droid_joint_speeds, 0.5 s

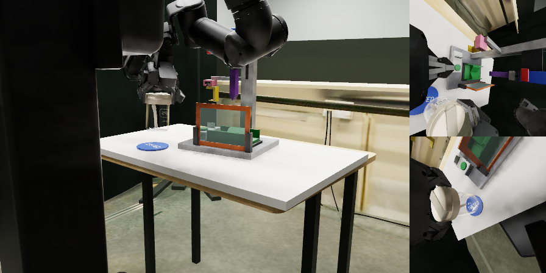R joints -25 -13 69 -116 91 -69 69, 174 124 151, 21 42 -88, -83 55 6, 83. L joints 14 60 -21 -115 21 8 -39, 301 159 153, 21 -79 -58, -97 -26 1, 0. Camera -553 -718 276, 73 65 -21, 67 -75 0

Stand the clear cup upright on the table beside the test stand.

[-0.16, 0.11, 0.26, 0.19, 0.23, 0.16, -0.20, 0.36, 0.00, 0.00, 0.00, 0.00, 0.00, 0.00, 0.00, 1.00]
